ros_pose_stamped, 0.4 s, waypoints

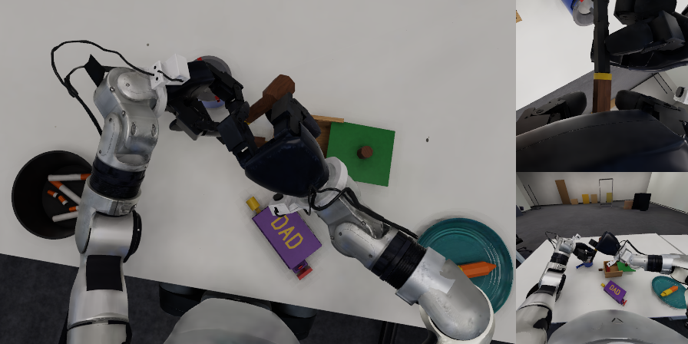R 365 50 228, 73 47 -51, -16 83 54, 28, tips -20 61 120, -20 105 119, -53 46 56. L 344 78 181, -46 -87 -19, 80 -32 -50, 13, tips 6 74 122, 12 103 120, 51 52 62. Camera 234 20 751, 10 2 -99, 22 -98 0
right_pose: {position: {x: 0.3645, y: 0.0503, z: 0.2280}, orientation: {x: 0.043, y: 0.867, z: 0.289, w: 0.404}}
right_gripper: {position: 0.0283}
right_thumb: {thumb_x: -0.0198, thumb_y: 0.0613, thumb_z: 0.1195}
right_index: {index_x: -0.0201, index_y: 0.1049, index_z: 0.1190}
right_middle: {middle_x: -0.0527, middle_y: 0.0464, middle_z: 0.0557}
left_pose: {position: {x: 0.3443, y: 0.0776, z: 0.1812}, orientation: {x: 0.534, y: 0.555, z: -0.614, w: 0.173}}
left_gripper: {position: 0.0133}
left_thumb: {thumb_x: 0.0057, thumb_y: 0.0735, thumb_z: 0.1217}
left_index: {index_x: 0.0116, index_y: 0.1029, index_z: 0.1204}
left_middle: {middle_x: 0.0507, middle_y: 0.0519, middle_z: 0.0617}

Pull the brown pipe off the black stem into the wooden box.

right_pose: {position: {x: 0.3640, y: 0.0508, z: 0.2287}, orientation: {x: 0.042, y: 0.866, z: 0.290, w: 0.405}}
right_gripper: {position: 0.0000}
right_thumb: {thumb_x: -0.0194, thumb_y: 0.0649, thumb_z: 0.1189}
right_index: {index_x: -0.0195, index_y: 0.1026, index_z: 0.1185}
left_pose: {position: {x: 0.3443, y: 0.0775, z: 0.1812}, orientation: {x: 0.534, y: 0.554, z: -0.615, w: 0.172}}
left_gripper: {position: 0.0000}
left_index: {index_x: 0.0117, index_y: 0.1031, index_z: 0.1204}
